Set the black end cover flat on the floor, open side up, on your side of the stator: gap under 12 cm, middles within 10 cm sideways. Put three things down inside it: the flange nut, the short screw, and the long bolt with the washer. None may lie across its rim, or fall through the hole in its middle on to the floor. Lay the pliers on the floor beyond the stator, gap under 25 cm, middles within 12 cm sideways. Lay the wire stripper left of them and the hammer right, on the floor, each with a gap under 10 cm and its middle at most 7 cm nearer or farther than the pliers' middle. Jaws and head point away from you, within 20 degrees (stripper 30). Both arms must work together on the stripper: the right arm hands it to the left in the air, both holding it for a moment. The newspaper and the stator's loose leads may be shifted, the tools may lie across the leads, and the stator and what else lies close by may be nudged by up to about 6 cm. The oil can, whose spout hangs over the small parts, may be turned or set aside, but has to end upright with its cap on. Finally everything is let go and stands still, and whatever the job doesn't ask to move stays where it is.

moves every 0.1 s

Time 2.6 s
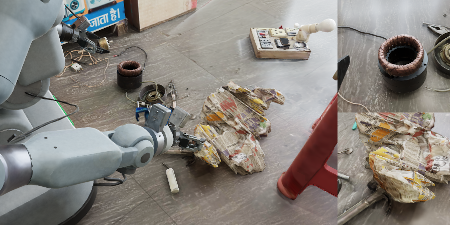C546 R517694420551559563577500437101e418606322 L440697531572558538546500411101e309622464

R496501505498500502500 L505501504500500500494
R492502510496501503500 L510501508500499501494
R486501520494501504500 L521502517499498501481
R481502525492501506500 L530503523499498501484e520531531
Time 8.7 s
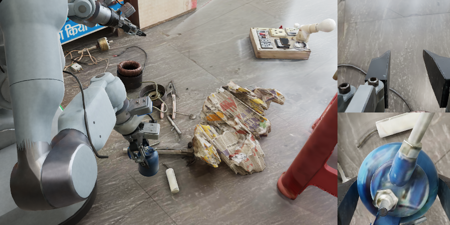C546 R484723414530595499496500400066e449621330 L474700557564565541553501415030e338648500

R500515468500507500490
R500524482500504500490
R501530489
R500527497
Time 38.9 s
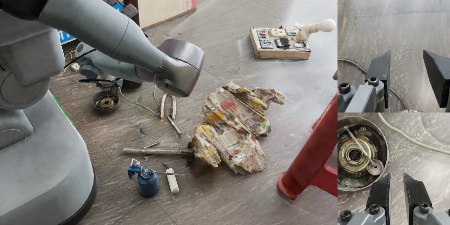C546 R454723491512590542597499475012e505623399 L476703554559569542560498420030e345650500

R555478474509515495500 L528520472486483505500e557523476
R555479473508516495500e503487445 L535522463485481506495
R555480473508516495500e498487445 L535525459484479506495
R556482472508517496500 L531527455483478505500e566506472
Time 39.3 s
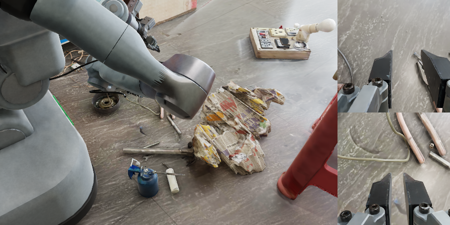C546 R478715479530583548588496453012e507617378 L489712539540582540581488443026e371657485

R558483473508517496500 L526527455484476506500e552500513
R559486473509517495512 L523526453486477507500
R559488472509517496512e490486460 L525525450487478505500
R553492473507515497514e489489465 L521524454488479505500e547488538
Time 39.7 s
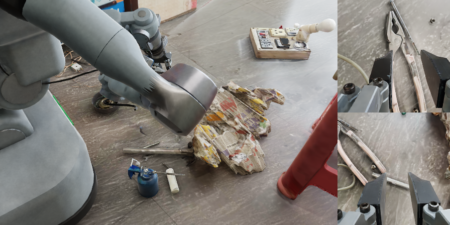C546 R499710470545575549575498434022e505610363 L497722520522592532596485476026e390656491

R550493476506514496508 L518522460489481506500e548483540
R533495485505509498507 L512514477494487504500
R521497490503506499500 L507509489498493503500
R510498495501503499500 L502506492498497502500e511494511
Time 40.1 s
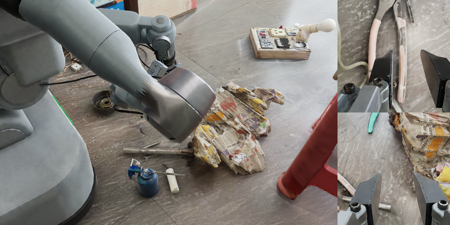C546 R514707463554570546565500424031e503607356 L502728507511597523599489498026e404651502

R504500498 Le505497507
R501500499 L500500502
hold
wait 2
L500506501
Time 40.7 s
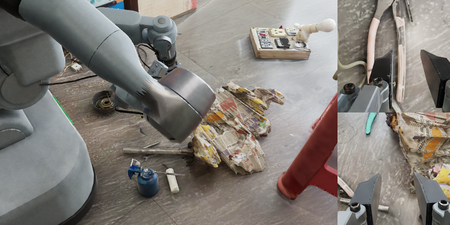C546 R515707462555570546564500423032e503607356 L502729507510597523599490498026e405650503

L500511503
L501524505
L502534506e508494512
L499537508e510492513
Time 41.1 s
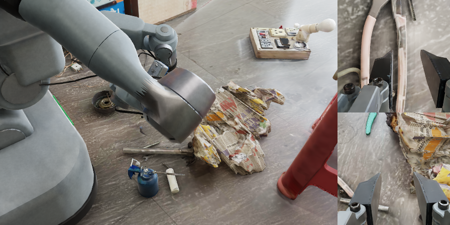C546 R515707462555570546564500423032e503607356 L503738507511597522599489499026e407649505

L500534515
L500525508
L499518503
L502511502e508494507
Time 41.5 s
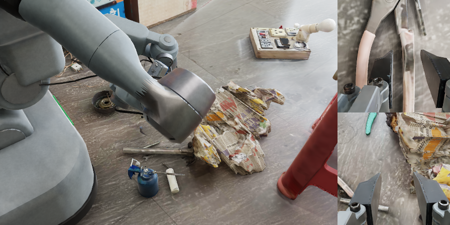C546 R515707462555570546564500423032e503607356 L503749511510597523599490499026e410647506

L501508503
L501504504501500500474
L500502501500500500474
L501500499500500500485
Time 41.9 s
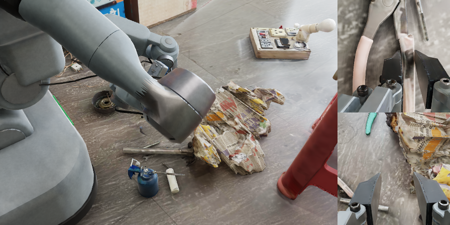C546 R515707462555570546564500423032e503607356 L504750512510597524599490499013e412647507

L501500499500500500487
L501500499500500500487
L501500499500500499487
hold
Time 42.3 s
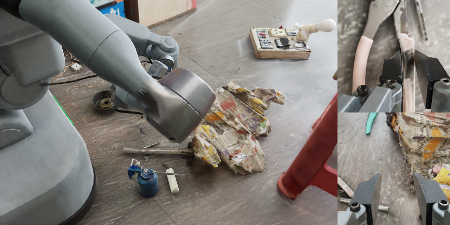C546 R515707462555570546564500423032e503607356 L504750512510597524599490499013e412646507

hold
hold
hold
L501495500
L500489502
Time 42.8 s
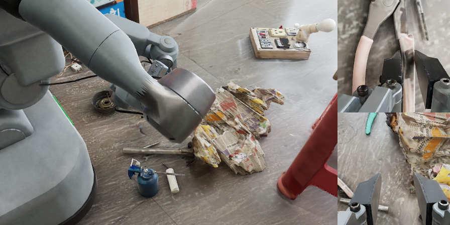C546 R515707462555570546564500423032e503607356 L503750513510597524599490499013e411646509

L502486515
L505486525e502491523
R501503504500501501500 L506488540500501500490e504487529
R502506509500502501500 L508489549501503500490
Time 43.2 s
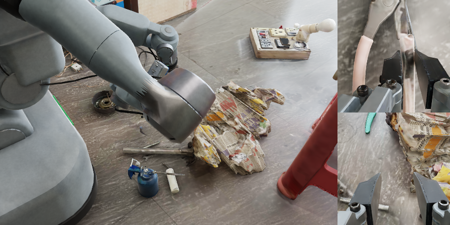C546 R515708463555570545563500423032e503608358 L504746524510597523599490497013e411644517

R505513523499504501500 L506492552501504500490
R507519532498506502500 L504494552501506500490
R511524543498508503500 L502495548501510499490
R515528547497510503500 L502495545501513499490
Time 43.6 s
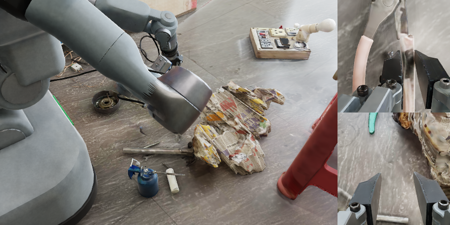C546 R517717476555574537555501417032e503619372 L505744543514597522598490484013e410639526

R518527548498509502500 L498496538501518500490
R521525544498508502500e487530545 L497496533501522500490
R525523537498507501500e486524538 L495496530501525500490
R525522534499506501500 L496496528501527499490
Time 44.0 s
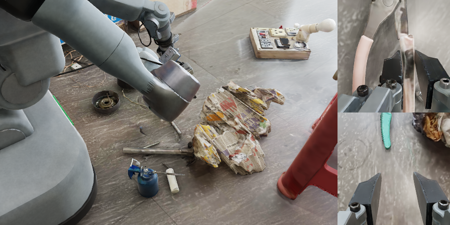C546 R524727494556577530547501412032e499630391 L503744556521596516587489452013e406634536

R526520529499505500500 L496495527501527499490
R527516528500504499500 L494496527501527500490
R521511519 L496500524501521500490
R515507511499502500500 L496504521502515500490
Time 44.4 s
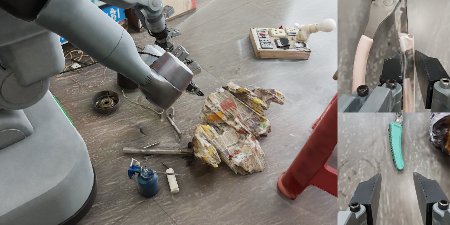C546 R532733504558577528543500410032e497633402 L502744565526596508564489424013e404628544

R508503505 L498510511501508501490e512488506
R502500504e496503502 L498514507e515492500
Re497503499 L501511505
L500508504
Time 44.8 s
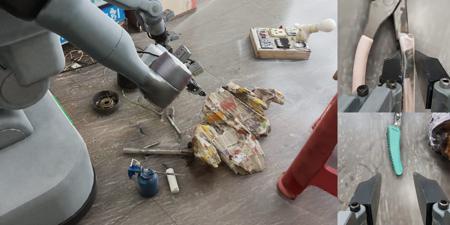C546 R534734504558577527542500409032e496634404 L501749566526596507561490421013e408626544

R499500502 L501503504501500499515
R499500502 L501500503501500499515
L501500502500500500512
L500500500
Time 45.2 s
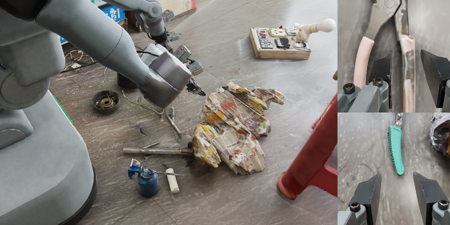C546 R533734505558577527542500409032e496634404 L501750567527596508561489421026e408626544

hold
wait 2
L501493501
L502486501501500499500
L515474497503505496500
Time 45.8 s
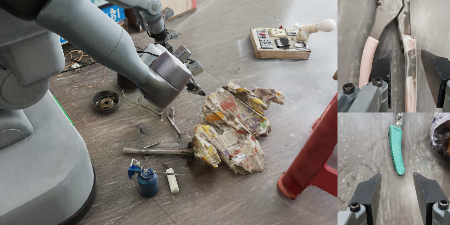C546 R533734505558577527542500409032e496634404 L501746568527596509560490421027e407624546

L525466492505510495500e497482517
L533464487507514494507e504479515
L534467487508517494507
L525478487505512495507
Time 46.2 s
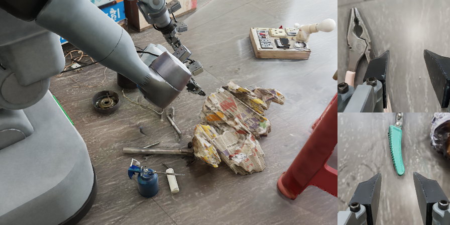C546 R533734505558577527542500409032e496634404 L512735564536593511545494411032e407618551

L516486493503507497500
L506495497502503499500
L502498499e503494503
Le503494502
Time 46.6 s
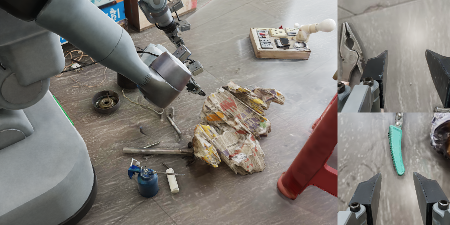C546 R533734505558577527542500409032e496634404 L516731562539591512540495408035e408616552

hold
hold
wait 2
R503504502
R506508503
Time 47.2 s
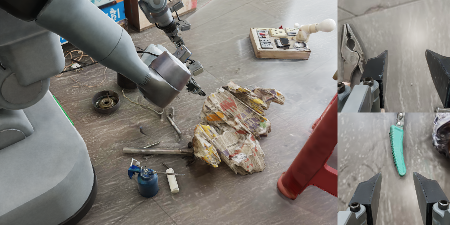C546 R534735506558577527542500409032e495634405 L516731562539591512539495408035e409616552

R514517505
R520525506500499500500
R523527505
R524525503
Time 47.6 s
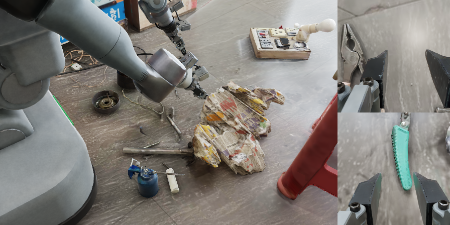C546 R540744509557577529544501410032e492636411 L516731562539591512539495408035e409616552

R517517503
R513511500
R510508500
R508506501
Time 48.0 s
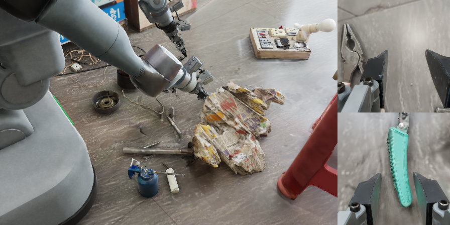C546 R544749510557577528544501410032e490637417 L516731562539591512539495408035e409616552

R505502500500500499468
R504500500500500499468
R502499500500500500480
R502499499500500500483
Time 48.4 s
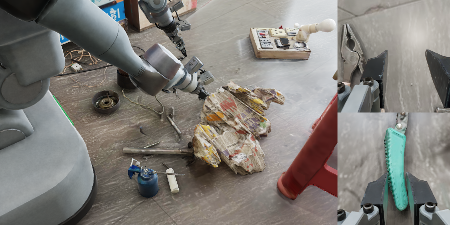C546 R545750510557577528544501410018e489637418 L516731562539591512539495408035e409616552

R502499499500500500483
R502499499500500500483
hold
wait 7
R496499502500497499490 L502497498500503501500
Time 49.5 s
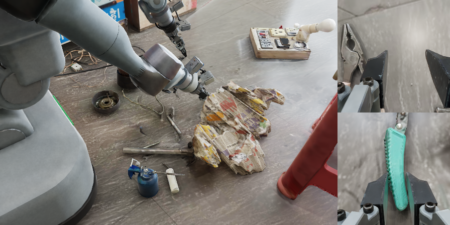C546 R545749510557577529544501410018e490636417 L516731562539592512539496408035e409615552

R491499505500494499490 L503494496501506502500
R481497509500486500490 L507485490503514503500
R473495513499480500490 L509480484504520505500
R468492514499477499490 L513474480505523506500e524466506
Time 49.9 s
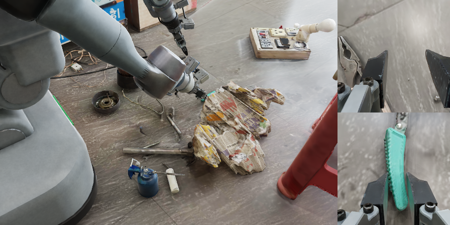C546 R537748514550577540563499422018e494634413 L519725557535593508518502402035e413609554

R463490518500475499490 L514473479506525506500e529460504
R462488517500475498490 L513471481507526507500
R462486516499475497490 L511472482507526507500
R460479515499478495490e510492491 L513472480507526507500
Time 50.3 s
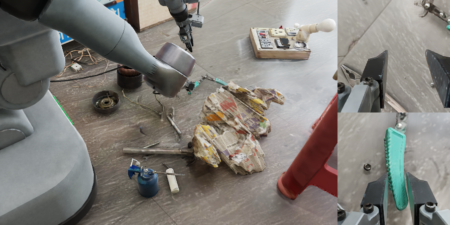C546 R522743521536576554586495449018e499630408 L524713548529596504479511403035e425594553

R461472514499482493490e508493491 L512473481507526507500e534457487
R458464513499488492490 L511469485506523507500e532456485
R457456512500491491490 L509466492507519507500
R459458512500492492490 L507473496505512505500
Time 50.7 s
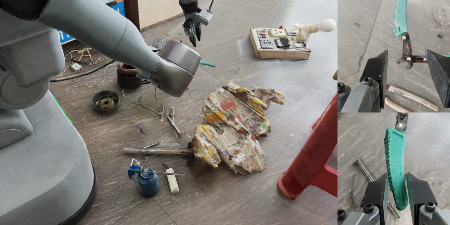C546 R508728525537573558592482464018e502627406 L528701540521598504449514415035e436578547

R465463509500494492490 L504482497502508503500
R476474506500496494490e497503499 L500492502501503502500
R481484505501497497490e496505498 L501497502e507488493
R491493502 Le506491494
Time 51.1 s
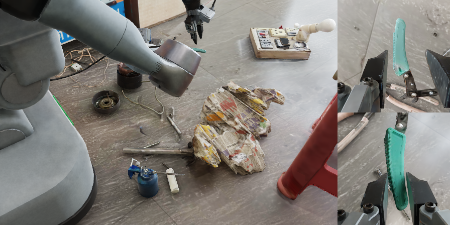C546 R500718527539570560592476469018e502627406 L528698539518598503445513418035e439573545

R496498501 L500500505
L500500503
L500500502
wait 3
L501505502
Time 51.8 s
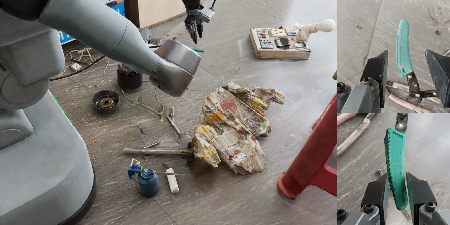C546 R499718527539569560592475469018e502627406 L529698540519598504444514418035e440573544

L501511503
L501519501500499500500
L502524501
L503522501
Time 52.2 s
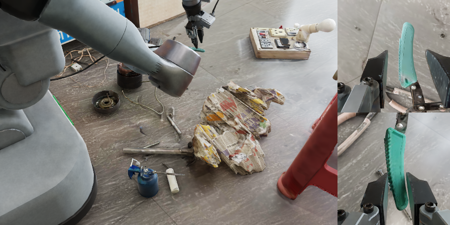C546 R499718527539569560592475469018e502627406 L529706541519598505445514418035e441578542

L502519501
L502515501
L502514500
L501507500500499501464
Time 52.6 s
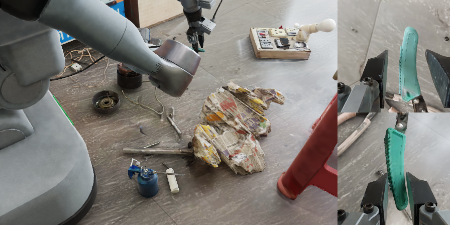C546 R499718527539569560592475469018e502627406 L530711541519598505445514418029e443583539

L500502500500499500464
L500500500499500500477
L501500500500500500483e502497498
L501500501500500500483
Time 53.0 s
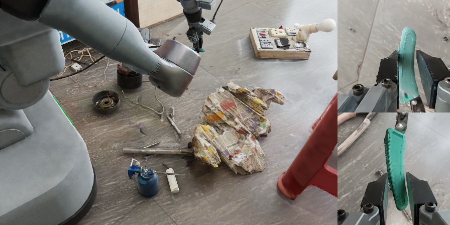C546 R499718527539569560592475469018e502627406 L530712541518598504446514417018e443584539

L501499501500500500483
hold
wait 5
R500500500500500500523
R500500500500500500523
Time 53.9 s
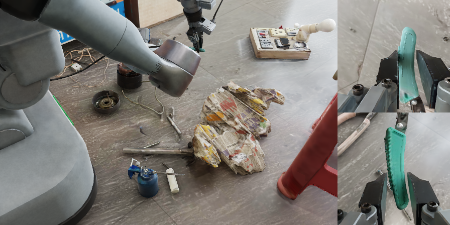C546 R499718527539569560592475469027e502627406 L531711542518598504446514417018e444583538

R500501499499500500518
R500501499499500500506 L499502498
R500499501 L498502498
L499501498
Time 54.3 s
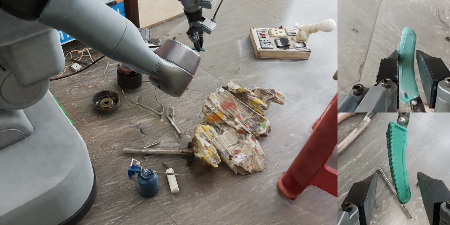C546 R499719527539570560592475469039e502627406 L531711542519598505446514417018e444583538

L499501498
R499495497 L499501498
R496491494 L499501498
R492483484 L499501498
R489477477500500502500 L499501498
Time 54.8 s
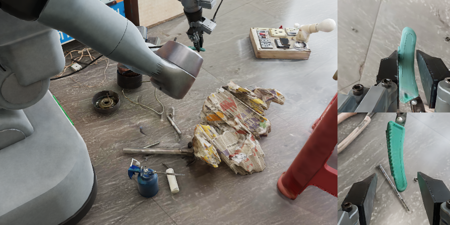C546 R496714522539570559592475469040e503626402 L531711542519598505446514417018e444583539

R490487468497502507493 L499501498
R494497462494504511493
R503515458490506515483 L494502503500503500490
R507530458487507518487 L489504507501506501490
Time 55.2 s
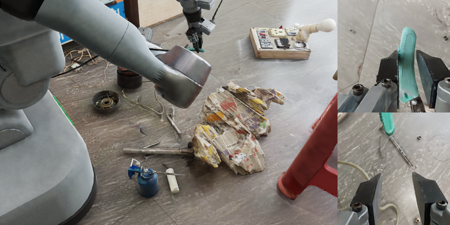C546 R494717506527583548593490465027e506622392 L529712542518598504443514419018e443583540

R513539461485509516490 L476508517502513502490
R517543463483511514500 L467510522502518502490
R515540470485510511500 L453514530503522504490
R513536477487508508500 L448516530503526504490
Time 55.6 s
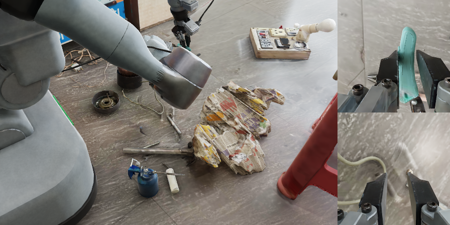C546 R498733492514596526589500454020e506622392 L515717552517599503422515439018e438580546

R508526484490505505500e505495519 L448519531503527505490e476500522
R507516490494504503500e508490518 L450520533504527505490e477506519
R508506496 L457522529503526505490
R505502499 L459523530504526506490
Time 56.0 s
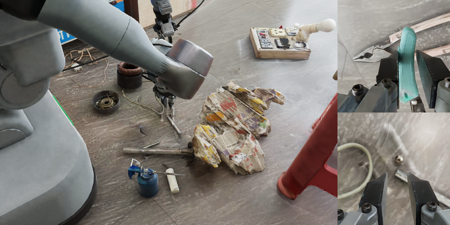C546 R499739488510598518586500450020e508620397 L497725565511599502403511477018e431581552

Re507490509 L463525535505526507490
Re509487511 L467526539506526507490e494523500
R504500500 L474527535506523506490e494527498
R502501500 L477527529504519505490
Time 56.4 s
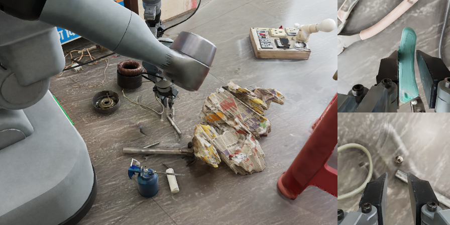C546 R499739489510598518586500450020e510617400 L484736578503600507401502515018e430590551

L486528519503512503490
Re506489509 L493529513502505501490
Re508487511 L498525506
R504499500 L499520506
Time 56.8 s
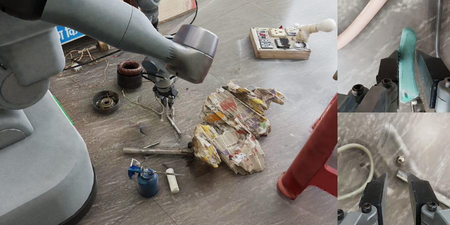C546 R499739489510598518586500450020e512614402 L481747581502600508403500523018e430602546

R502500499 L501513505
L501509503
Re503494506 L501503503500500500517e495509499
Re503494506 L501500502500500500517e496504501
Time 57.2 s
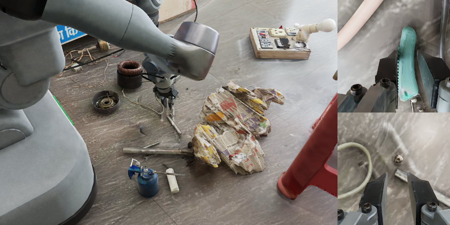C546 R500739488510598518586500449020e512613403 L481751582502600509403500523024e429607544

R501499501 L501499501500499499514
hold
L499500502
L500500502
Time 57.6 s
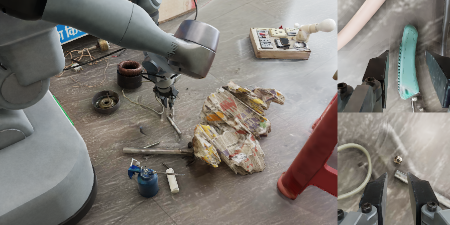C546 R500739488510598518586500450020e513612404 L481751582503600509403501522033e428607544

hold
L500493501
L500487501
L504473498499496500500
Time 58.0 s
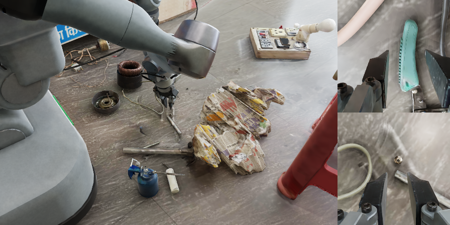C546 R500739489510598518586500450020e513612404 L482747582502600509402501521033e428602547

L507463491498493499500
Re503492508 L517458478495485496505
Re504491509 L521458466492478494505e482468523
R502500500 L522463464492479494506e480476520
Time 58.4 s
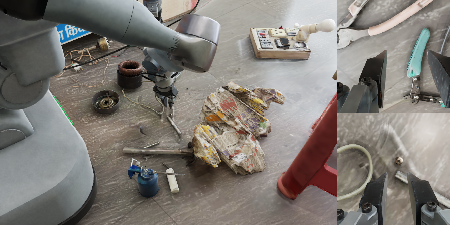C546 R500739489510598518586500450020e514610406 L488731574507600504400507495038e424588555

L521466466492481494500
L515477475494488496500
L508485486496493498500
L502494494499497500500
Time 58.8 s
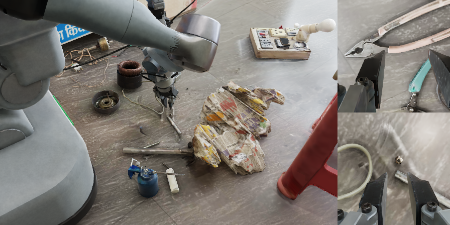C546 R500739489510598518586500450020e514610406 L493722566512599498403511478040e421583559

Re502496504 L501497499
Re502496504
hold
hold
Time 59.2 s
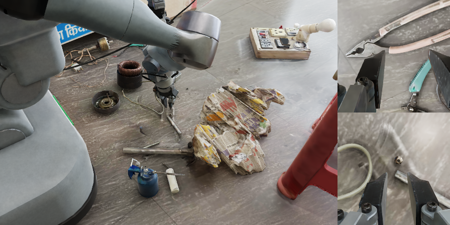C546 R500739489510598518586500450020e514609407 L493722566511599498403511478040e421583559

hold
R501504501
R502509502
R503517502
R504524501
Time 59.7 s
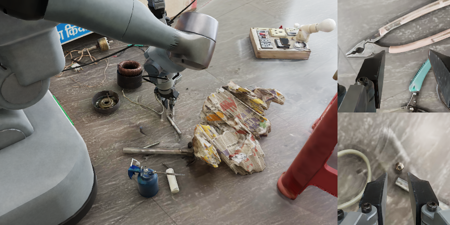C546 R500743490510598518587501450020e513611409 L493722566511599498403511478040e421583559

R503521500
R503515500
R502510501
R501509500
